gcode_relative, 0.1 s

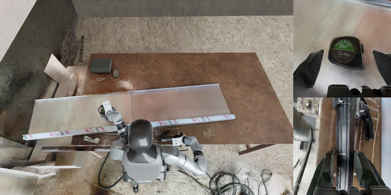R 155 -219 17, 28 52 -81, 92 11 39, 27. L 341 298 74, 57 45 -69, 50 -85 -15, 82. Camera -145 -18 1160, 49 1 -87, 3 -100 1

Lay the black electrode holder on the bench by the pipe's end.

T1 G91 G1 X0.2 Y0.0 Z-1.5 A0.0 B0.0 C0.0 S0.0
